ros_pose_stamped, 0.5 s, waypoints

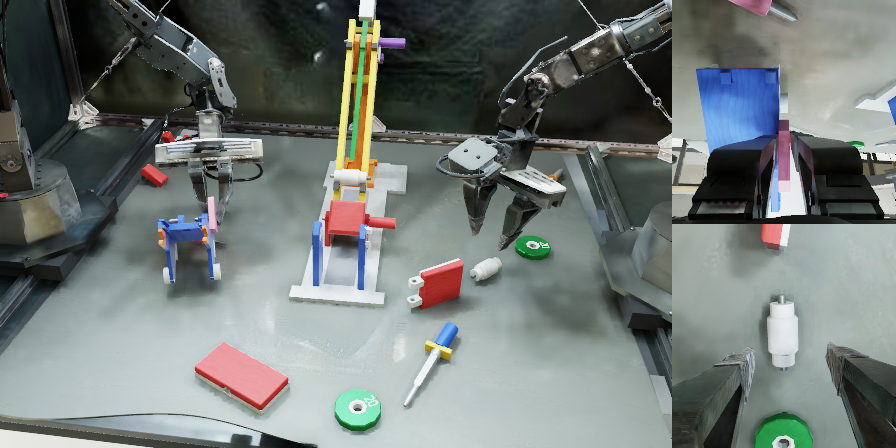R 13 -205 69, -18 20 -96, 71 71 1, 39. L -17 181 84, -68 -18 -71, 26 -97 0, 8. Camera -745 -87 587, 82 11 -56, 13 -99 0
right_pose: {position: {x: 0.0128, y: -0.2051, z: 0.0688}, orientation: {x: -0.377, y: -0.916, z: -0.057, w: 0.122}}
right_gripper: {position: 0.0391}
left_pose: {position: {x: -0.0165, y: 0.1810, z: 0.0845}, orientation: {x: 0.918, y: 0.121, z: -0.376, w: 0.049}}
left_gripper: {position: 0.0077}

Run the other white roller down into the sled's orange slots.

right_pose: {position: {x: 0.0125, y: -0.2078, z: 0.0177}, orientation: {x: -0.375, y: -0.918, z: -0.053, w: 0.120}}
right_gripper: {position: 0.0383}
left_pose: {position: {x: -0.0163, y: 0.1809, z: 0.0847}, orientation: {x: 0.918, y: 0.121, z: -0.376, w: 0.049}}
left_gripper: {position: 0.0000}
